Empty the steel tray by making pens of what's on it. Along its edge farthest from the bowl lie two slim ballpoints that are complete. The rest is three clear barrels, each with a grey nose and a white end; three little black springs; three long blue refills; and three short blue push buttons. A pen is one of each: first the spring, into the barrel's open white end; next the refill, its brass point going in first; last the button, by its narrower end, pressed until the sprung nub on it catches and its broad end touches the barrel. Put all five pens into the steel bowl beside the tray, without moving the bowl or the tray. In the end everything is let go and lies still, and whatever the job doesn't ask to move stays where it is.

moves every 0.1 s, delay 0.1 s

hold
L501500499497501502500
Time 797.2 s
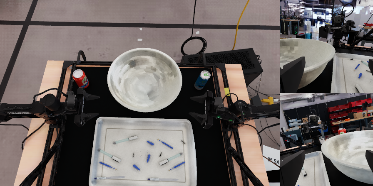C564 R557707335403492521520518596080 L453707335600495508507493401080

L501499497494501505500
L502498496491502507500
L503499495489502510500
L504499494486502512500
L505498492484501513500
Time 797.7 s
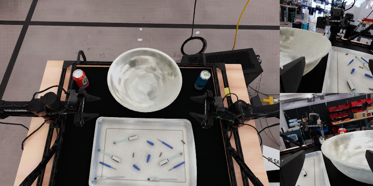C564 R557707335403492521520518596080 L454707333600507505506480402080

L507499491483500515500
L508499490482499517500
L509500489481498519500
L510500488480496520500
L512501487481494521500
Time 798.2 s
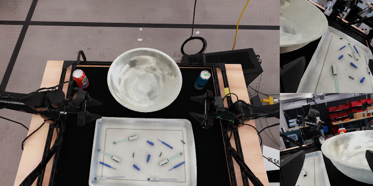C564 R557707335403492521520518596080 L458707329593536500517454413080

L513503485482493522500
L514506484483491523500
L514508484484488524500
L515509482486486524500
L515510481488485523500
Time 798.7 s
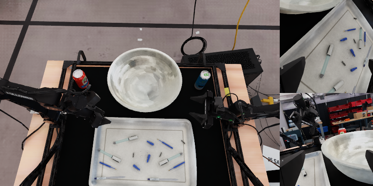C564 R557707335403492521520518596080 L465711321571571498552446434080

L514513480490485523500
L513515481493484522500
L512517481496483521500
L511517481498483520500
L509519482499482519500
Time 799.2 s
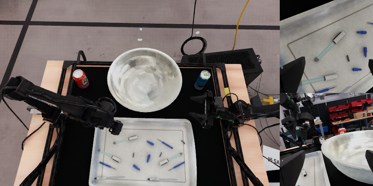C564 R557707335403492521520518596080 L471718312539592503585466460080

L507520482501483517500
L506519483503485514500
L504518485504486513500
L503517487505487511500
L501516489505488509500
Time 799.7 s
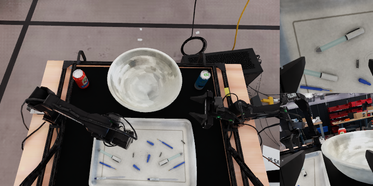C564 R557707335403492521520518596080 L474728304511598515598491484080

L500515490505490508500
L500511492504492506500
L500507494503495504500
L500504497502497502500
hold
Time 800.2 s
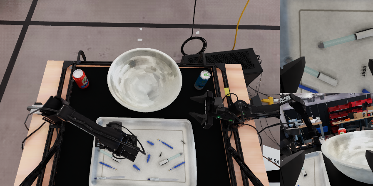C564 R557707335403492521520518596080 L475734299498597522600502498080

hold
hold
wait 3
R499500499500499499500
R497502495501498496500
R495502490502496493500
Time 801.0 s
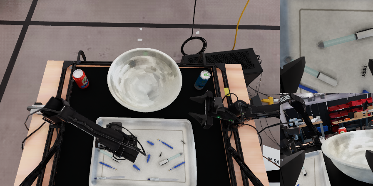C564 R557708335402493520519517597080 L475734299498597523600502498080

R493502485503493489500
R491504481504491486500
R489507477505488483500
R488509473505487482500
R487512470506486480500
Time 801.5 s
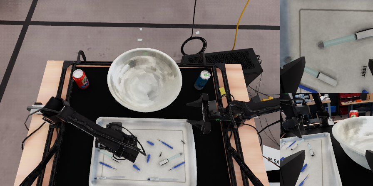C564 R553712326401516506507508599080 L475734299498597523600502498080

R487514467506486479500
R487517467506486478500
R488520465506485478500
R490520467505486480500
R492521467505487481500
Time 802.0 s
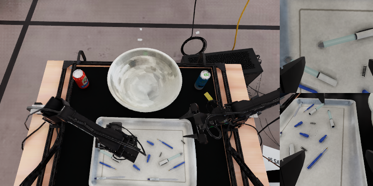C564 R547722311416553487485499599080 L475734299498597523600502498080

R494521470505488483500
R496519474504490485500
R497517479503492487500
R498512484502494490500
R498506490501496495500
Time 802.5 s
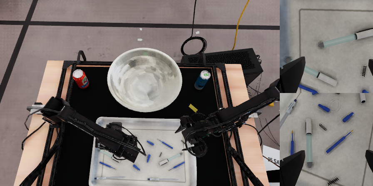C564 R546733298438575479467499594080 L475734299498597523600502498080

R499501495
R499499498
R499498499
R498498499
R498498499
R498497499
R499497499
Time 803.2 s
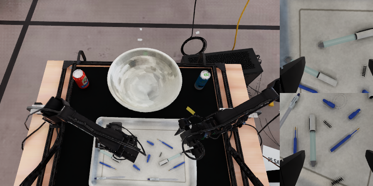C564 R546734297441577478465500594080 L475734299498597523600502498080

hold
hold
hold
L503501498
L511505491500501500500
L521511482500502500500
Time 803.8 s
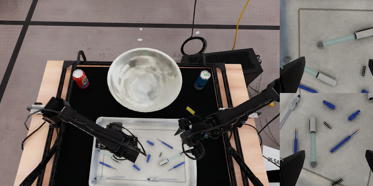C564 R545734296440577478465500594080 L476735299498597523600502498080

L528516475500503500500
L530521472500504500500
L528525471500504500500
L523526473500503501500
L518522479500503500500
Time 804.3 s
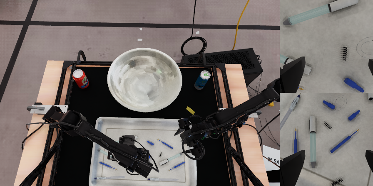C564 R545734296440577478465500594080 L489745286499597523600502493080

L511514487
L504506495
hold
hold
hold
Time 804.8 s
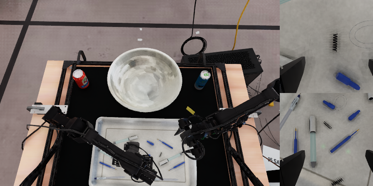C564 R545734296440577478465500594080 L492750282499597523600503491080

hold
R498504497
R495515487500498500500
R494528476501496500500
R495534471500495500500
R497532473500495500500
R500523482500497500500
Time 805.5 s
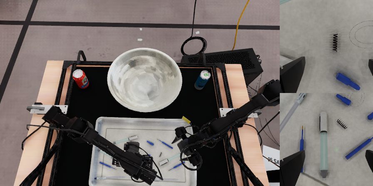C564 R543744287442577475459499591080 L492750282499597523600503491080

R501511492
R500503499
hold
hold
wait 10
R500500500500500500460 L500500500500500500460
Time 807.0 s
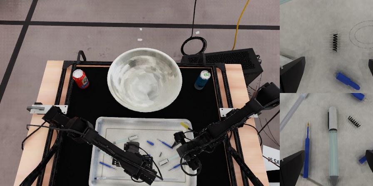C564 R543749284442577473458499591080 L492750282499597523600503491080

R500500500500500500460 L500500500500500501460
R500500500500500500460 L500500500500500500460
R500500500500500500476 L500501500500500500468
R500499500500500500488 L500501500500500500480
L500499499500500500492
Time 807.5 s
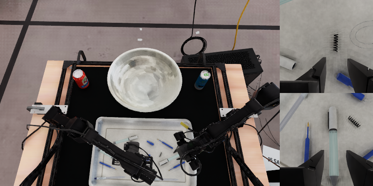C564 R543749284442577473458499591027 L492750282499597523600503491022

hold
hold
hold
R498502498 L500504503
R496505497 L500509505
R495506498 L499511506
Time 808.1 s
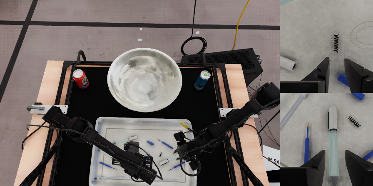C564 R543749284442577473458499591025 L492751282499597524600503491018

R497503499 L500506503
R499505500 L500505502
R500507500 L500507500
R501507500 L500506500
R501507500 L500506500
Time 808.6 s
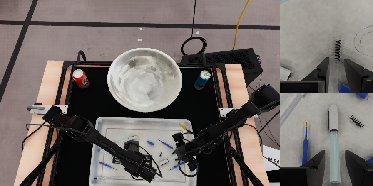C564 R542752283442577473458499591025 L492755284499597523600503491018

R500507500 L500506500
R500508501 L499507500
R500504500 L499507500
R501502501 L499505500
R501501500500501500475 L499505501500500501482
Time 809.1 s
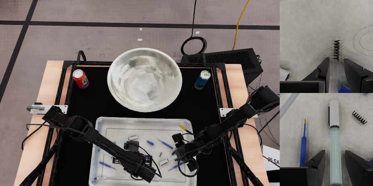C564 R542754283442577473458499591025 L492755284500597523600502491017

R501501500500501500475 L499505501500500501482
R501501501500500499487 L498505501501500502492
R500500501500500499487 L498505500501500501495
R500501500500500500487 L499505500500500501495
L499505501500500501495
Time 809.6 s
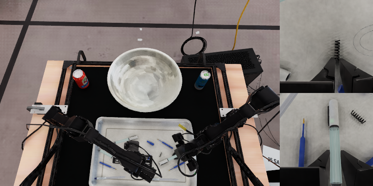C564 R542754284442577474458500591013 L492755284500597523600502491005

R500495501 L499499501
R500489501 L499494500
R500486499 L499491500
R499485499 L500487500
R499490499 L500491500
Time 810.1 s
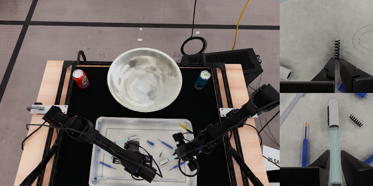C564 R542751284442578474458500591013 L492753283499597523600503491005

R500496499 L500496500
hold
hold
hold
hold
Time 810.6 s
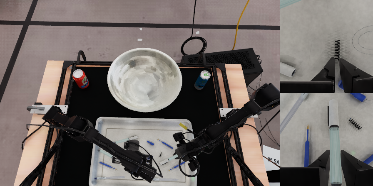C564 R542749283442577474458500591013 L492752284499597523600503491005

L501499500
L500498501500503501495
L500496502499507502495
L499495502498510502495
L498493503498513503495
L498493503498515504495
L498491503498518504495
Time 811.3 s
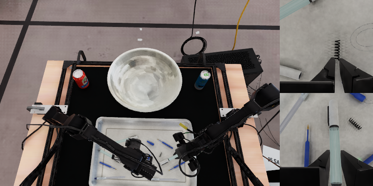C564 R542749283442577474458500591013 L492749284499598521597506476005

L498489504497519504495
L497489505497521504495
L496489505497523504495
L496488505497525504495
L495487506497525504495
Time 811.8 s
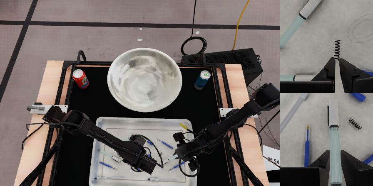C564 R542749283442577474458500591013 L491744287499599516582510443005

L495488506497526504495
L495488507496525503495
L496487505496525503495
L496488505497525502495
L495488505497525502495
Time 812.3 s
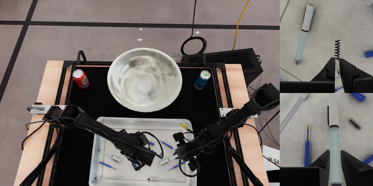C564 R542749283442577474458500591013 L489737289498600509549509414005

L495489505497523501495
L496491505497521501495
L496491504497519501495
L496491504497517501495
L496493503498515500495
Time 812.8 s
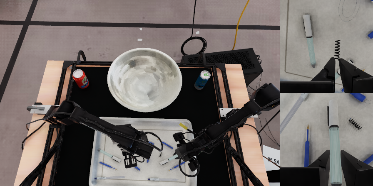C564 R542749283442577474458500591013 L487732291499600504514504401005

L497496503499512500495
L498497502499509500495
L498498501499505501495
hold
hold
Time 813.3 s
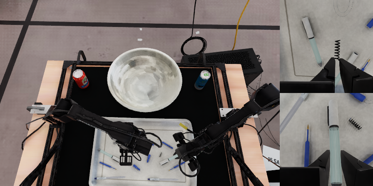C564 R542749283442577474458500591013 L486730293499600502498502400005

hold
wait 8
R491496502500504501490
R470487508500514506490
R447475515498524511490
R437469521497530514490
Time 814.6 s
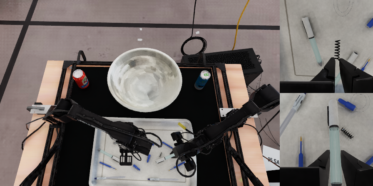C564 R535746285436574481469497595013 L486730293498600502498502400005

R443470522497528513490
R462480516498520509490
R484491507499509504490
R497499501
hold
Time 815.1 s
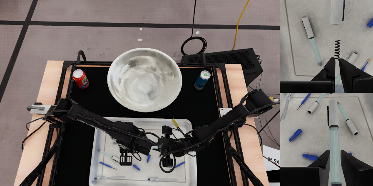C564 R515737293422563504503498600013 L486730293498600502498502400005

hold
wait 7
L503501500
L506503501500501499495
L508503500
L508503500
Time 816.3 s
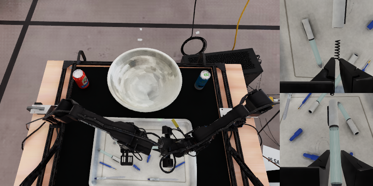C564 R515737292422563504503498600013 L487730293499600502498502400005

L509502500
L510501500
L506500500
L505500500
L506501500
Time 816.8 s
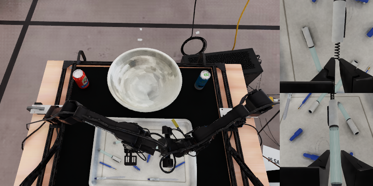C564 R515737292422563504503498600013 L491732293499600502498502400005

L507501500
L504501500
L504500500
L504501500
L505501500
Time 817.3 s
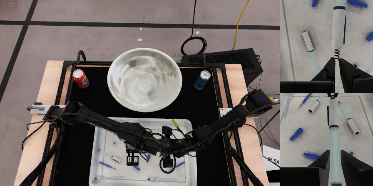C564 R515737292422563503502498600013 L493732292499600502498502400005

L505500500
L503500500
hold
hold
hold
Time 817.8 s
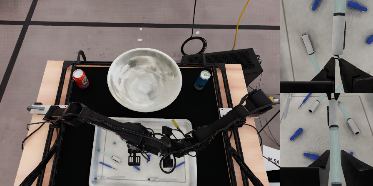C564 R515737292422563503502498600013 L494732292499600502498502400005

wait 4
L500500499500500499514
L500500499500500500513
L500500500500500500510
hold
hold
hold
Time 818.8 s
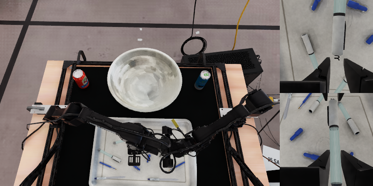C564 R515737292422563503502498600013 L494733292499600502498502400016

R500501500500500502490 L498498500
R500502500500500504490 L496497500
R499502501500500504490 L495497500
R499501500500500504490 L495497500
R500502500500500504490 L495498500
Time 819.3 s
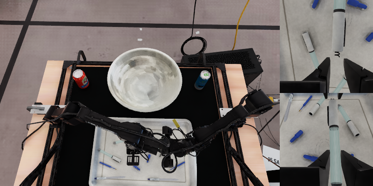C564 R515737292419559503502498600013 L493732293499600501498501400016

R500502500500500504490 L496498500
R499501500500500504490 L496498500
R499501500500500503490 L496498500
R499503500500500506490 L497499500
R499504500500500510490
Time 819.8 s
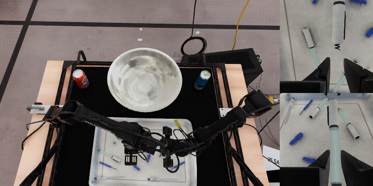C564 R515738292416554503502498600013 L491730293499600501498501400016

R499504500501500510490
R499503500501500510490
R499504500500500510490
R499504501500500510490
R499502500500500505490
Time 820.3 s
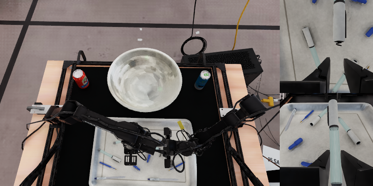C564 R514740292408538503502497600013 L491730293499600501497501400016

hold
hold
hold
hold
hold
